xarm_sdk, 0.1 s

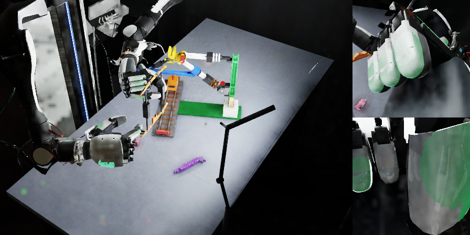R 434 -260 217, -4 95 31, -100 -3 -2, 37, tips 33 103 74, 35 42 79, 22 75 8, 38 73 -4, 53 71 -16. L 436 -117 233, 84 9 -53, 11 -99 -1, 12, tips 28 -92 77, 26 -53 78, 19 -74 16, 36 -73 4, 52 -73 -7. Camera 999 -866 1044, -40 59 -70, 83 56 0
right.set_servo_cartesian([433.8, -259.5, 216.7, -3.6, 72.0, 88.3])
right.set_gripper_position(334)
right.move_thumb(33.1, 103.4, 73.6)
right.move_index(34.7, 41.5, 78.8)
right.move_middle(21.7, 75.0, 8.3)
right.move_ring(38.1, 72.6, -4.4)
right.move_little(53.3, 70.8, -16.1)
left.set_servo_cartesian([435.8, -117.3, 233.1, -179.2, -57.8, 5.4])
left.set_gripper_position(111)
left.move_thumb(27.6, -92.1, 76.8)
left.move_index(26.1, -52.7, 78.3)
left.move_middle(19.1, -73.8, 16.0)
left.move_ring(35.5, -73.3, 4.2)
left.move_little(51.8, -73.2, -7.4)

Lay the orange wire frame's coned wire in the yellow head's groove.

right.set_servo_cartesian([433.9, -259.6, 216.9, -3.9, 72.0, 88.0])
right.set_gripper_position(389)
right.move_thumb(33.1, 103.3, 73.6)
right.move_index(34.7, 41.7, 78.7)
left.set_servo_cartesian([430.0, -123.7, 236.2, -178.2, -59.3, 2.7])
left.set_gripper_position(8)
left.move_thumb(27.6, -92.4, 76.9)
